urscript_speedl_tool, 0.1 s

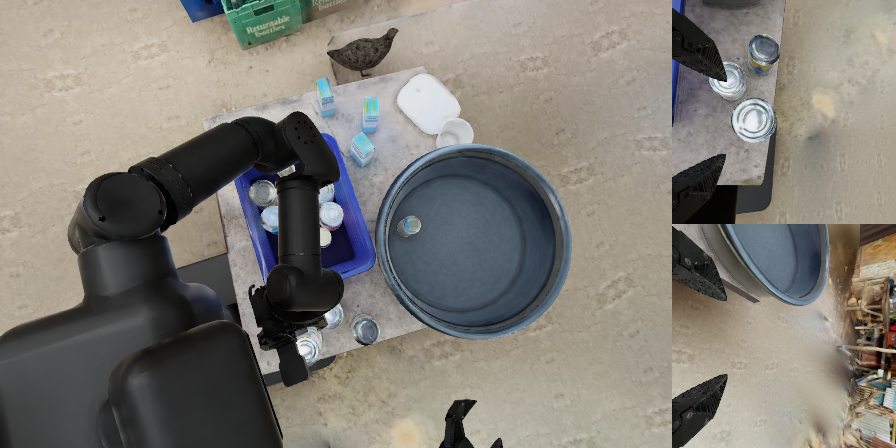R 363 908 -334, 68 59 42, 53 -1 -85, 95. L -81 931 -164, 15 93 -34, -93 1 -37, 94. Camera 1113, 1 99 12, 100 -1 0

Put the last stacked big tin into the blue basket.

speedl(in_tool([0.000, 0.000, 0.000, 0.00, 0.00, 0.00]), a=5) # right
rq_move(0) # right
speedl(in_tool([0.026, 0.012, 0.011, 0.00, -0.05, -0.02]), a=5) # left
rq_move(3) # left
